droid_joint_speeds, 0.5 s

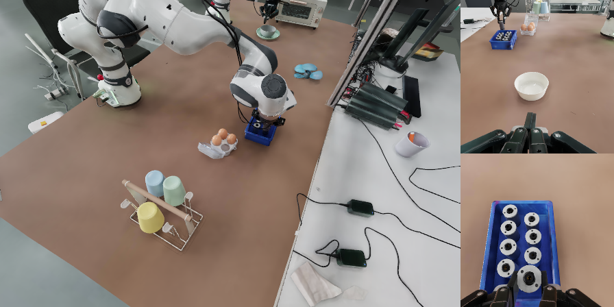R joints -22 52 29 -76 8 121 -101, 730 -426 114, -4 50 -87, 100 8 0, 30. L joints -95 44 94 -149 -100 81 143, 420 308 202, 8 -86 -50, -100 -9 0, 0. Camera 832 -1083 769, -21 54 -82, 89 45 6

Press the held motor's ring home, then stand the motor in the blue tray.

[0.04, 0.13, -0.03, 0.03, -0.01, 0.09, -0.04, 1.00, 0.00, 0.00, 0.00, 0.00, 0.00, 0.00, 0.00, 0.99]
